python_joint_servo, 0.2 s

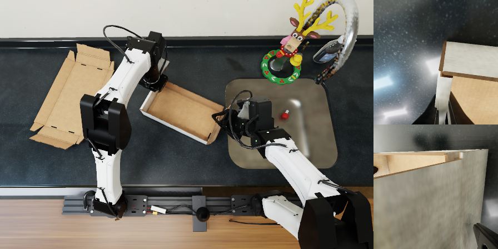R joints 9 80 35 -9 -34 49, 297 -108 76, 39 63 -68, -32 -60 -74, 58. L joints -16 135 117 -73 -3 11, 439 136 50, 0 6 -100, -45 -89 -5, 9. Camera 90 1 780, 26 1 -96, 0 -100 -1
right.servo_j([0.162, 1.398, 0.611, -0.158, -0.596, 0.862])
right.gripper.move(0.058)
left.servo_j([-0.271, 2.349, 2.044, -1.277, -0.061, 0.186])
left.gripper.move(0.009)

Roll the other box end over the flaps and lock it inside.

right.servo_j([0.163, 1.402, 0.621, -0.157, -0.601, 0.855])
right.gripper.move(0.057)
left.gripper.move(0.000)
